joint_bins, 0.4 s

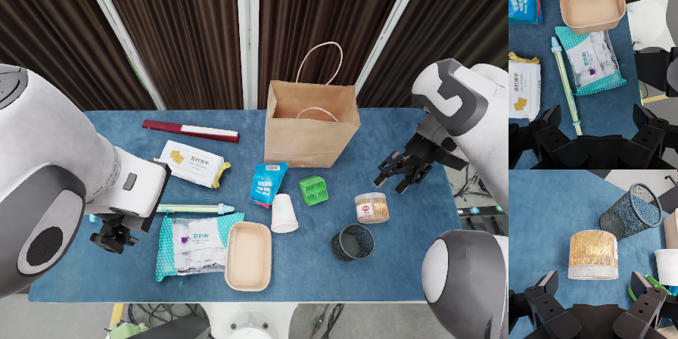R joints 4 49 -17 -77 23 82 96, 562 -272 96, -59 32 -74, -18 84 51, 85. L joints -1 -39 0 -155 0 113 45, 326 250 295, -3 0 -100, -100 1 3, 85. Camera 248 25 776, 39 8 -92, 20 -98 0

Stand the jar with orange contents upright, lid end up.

130 124 132 107 128 145 126 255 128 128 128 128 128 128 128 255
